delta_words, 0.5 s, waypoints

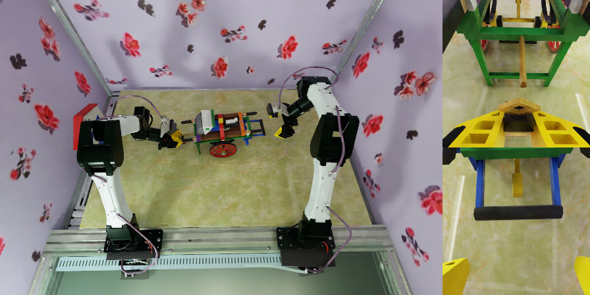R 224 742 543, -58 81 -6, -10 0 99, 93. L -176 788 501, 90 43 8, 10 -2 -99, 20. Camera 847, 0 86 50, 100 0 0

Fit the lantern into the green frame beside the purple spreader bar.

R open 1 L right 4 up 5 tipaway 2 close 20
